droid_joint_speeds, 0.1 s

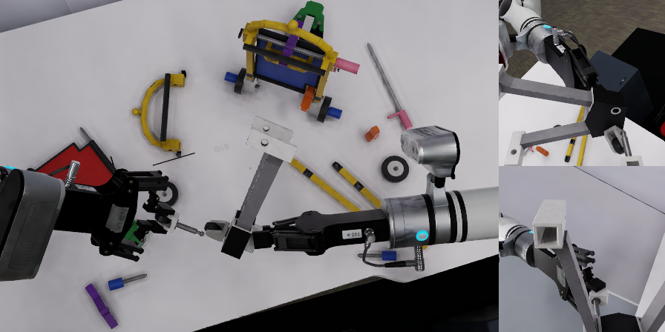R joints 1 110 -104 -73 118 70 -47, 259 5 278, 18 98 -10, 41 -17 -90, 14. L joints -45 -75 114 64 -117 -86 125, 309 114 299, -18 -71 -68, -71 57 -41, 16. Camera 163 50 978, 25 -7 -97, -27 -96 0

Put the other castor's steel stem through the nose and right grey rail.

[0.00, 0.00, 0.00, 0.00, 0.00, 0.00, 0.00, 1.00, 0.17, -0.11, -0.12, 0.40, 0.21, 0.10, -0.29, 1.00]
